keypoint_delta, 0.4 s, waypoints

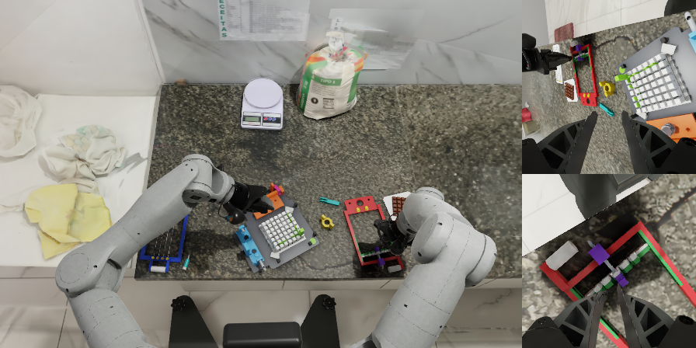R 405 1180 378, -11 99 -6, -88 -7 47, 17. L 40 1025 436, 71 70 0, -70 71 -1, 31. Camera 1236, 2 88 47, 100 -2 0

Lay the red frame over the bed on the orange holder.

R524502490474497479490498512 L500500500497504500503497500
